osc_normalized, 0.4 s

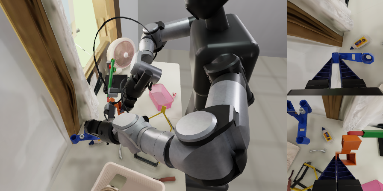R 390 117 163, 48 10 -87, 21 -98 0, 4. L 492 274 211, 72 -37 -59, -67 -16 -72, 22. Camera 215 637 828, 8 -70 -71, -99 -12 1

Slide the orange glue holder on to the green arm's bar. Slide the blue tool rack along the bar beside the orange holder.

[0.044, 0.027, -0.022, -0.010, -0.012, -0.002, 1.00, 0.001, 0.001, 0.002, 0.000, 0.000, 0.000, 1.00]
